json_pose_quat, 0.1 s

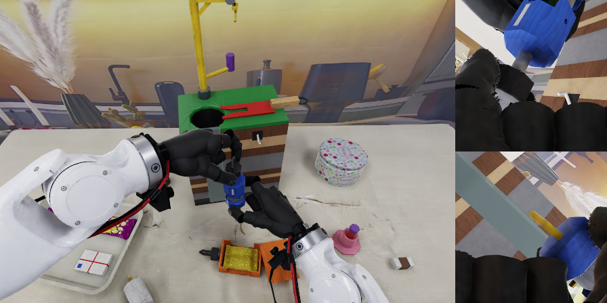R 400 -13 179, 21 97 -12, -98 21 -3, 37, tips -36 -120 208, -22 -158 206, -30 -119 117, -5 -123 123, 0 -119 94. L 395 -11 286, -13 -81 -57, 98 -19 4, 25, tips -4 123 219, 0 151 207, -11 112 130, -3 124 111, 16 121 105. Camera 71 -10 673, 69 2 -72, -2 -100 -4
{"right": {"position": [0.400, -0.013, 0.179], "rotation": [0.524, -0.478, 0.573, 0.409], "gripper": 0.037, "thumb": [-0.036, -0.120, 0.208], "index": [-0.022, -0.158, 0.206], "middle": [-0.030, -0.119, 0.117], "ring": [-0.005, -0.123, 0.123], "little": [0.000, -0.119, 0.094]}, "left": {"position": [0.395, -0.011, 0.286], "rotation": [0.308, 0.690, 0.557, -0.344], "gripper": 0.025, "thumb": [-0.004, 0.123, 0.219], "index": [0.000, 0.151, 0.207], "middle": [-0.011, 0.112, 0.130], "ring": [-0.003, 0.124, 0.111], "little": [0.016, 0.121, 0.105]}}

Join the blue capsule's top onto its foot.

{"right": {"gripper": 0.000, "index": [-0.022, -0.159, 0.206]}, "left": {"position": [0.395, -0.013, 0.284], "rotation": [0.300, 0.695, 0.554, -0.347], "gripper": 0.000}}
